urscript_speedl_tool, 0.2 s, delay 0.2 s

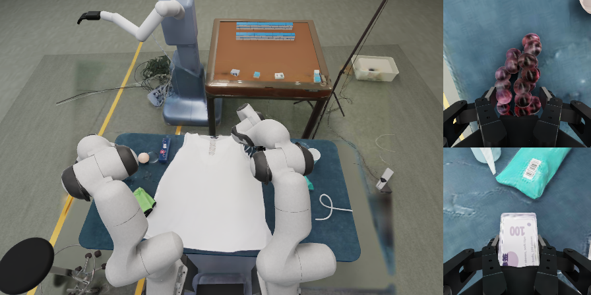R 244 1168 743, 49 82 -30, -54 1 -84, 45. L -624 1182 621, 0 100 0, 96 0 -29, 58. Camera 1212, -2 83 55, 100 2 0

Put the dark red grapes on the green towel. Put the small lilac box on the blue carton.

speedl(in_tool([-0.044, 0.046, -0.103, 0.31, 0.01, -0.44]), a=5) # right
rq_move(241) # right
speedl(in_tool([-0.008, 0.012, -0.076, 0.00, 0.00, 0.00]), a=5) # left
rq_move(201) # left
